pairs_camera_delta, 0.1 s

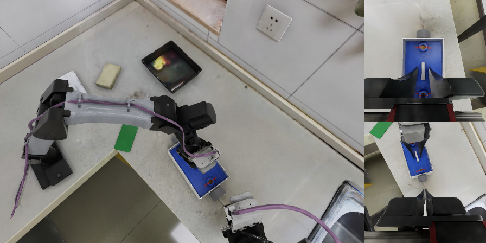R 127 230 492, -17 -45 88, 94 -33 1, 2. L 55 139 642, 44 83 34, -82 52 -22, 31. Camera 725, 0 -38 -92

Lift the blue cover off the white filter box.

R: position x=+0 y=+0 z=+0 grip=-2 | L: grip=-31
